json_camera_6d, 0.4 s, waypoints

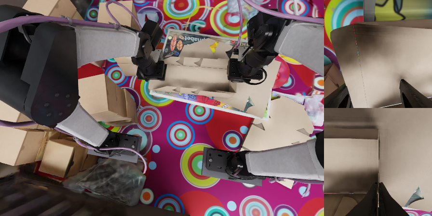R 276 -110 517, 9 19 98, 99 12 -11, 2. L -25 -131 590, 24 21 95, 96 10 -27, 61. Camera 756, -8 -20 -98
{"right": {"position": [0.276, -0.110, 0.517], "rotation": [0.135, -0.975, 0.178, 0.987, 0.116, -0.114], "gripper": 0.002}, "left": {"position": [-0.025, -0.131, 0.590], "rotation": [0.149, -0.973, 0.176, 0.958, 0.098, -0.268], "gripper": 0.061}}

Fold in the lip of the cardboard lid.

{"right": {"position": [0.274, -0.109, 0.517], "rotation": [0.129, -0.975, 0.179, 0.988, 0.112, -0.103], "gripper": 0.000}, "left": {"position": [-0.020, -0.134, 0.588], "rotation": [0.139, -0.975, 0.175, 0.989, 0.126, -0.081], "gripper": 0.061}}
